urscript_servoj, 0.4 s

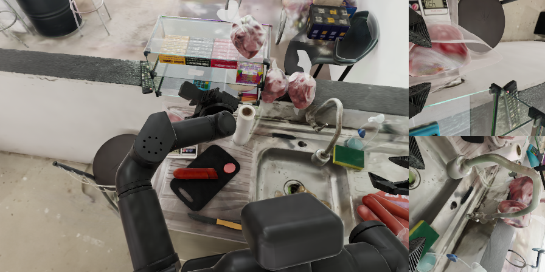R joints 23 -25 -70 -152 6 75 96, 270 -444 245, 74 30 -60, 38 -93 1, 95. L joints -105 12 -117 -86 162 -57 82, 620 126 182, 47 44 -77, 86 -43 28, 54. Camera 36 147 977, 50 -7 -86, -15 -99 0
servoj([0.4053, -0.4384, -1.2157, -2.6454, 0.1034, 1.3176, 1.6672]) # right
rq_move(0) # right
servoj([-1.8269, 0.2169, -2.0399, -1.5077, 2.8307, -0.9963, 1.4233]) # left
rq_move(109) # left

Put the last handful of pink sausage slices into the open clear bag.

servoj([-1.8891, 0.2297, -2.0274, -1.5465, 2.8394, -0.9832, 1.4726]) # left
rq_move(108) # left
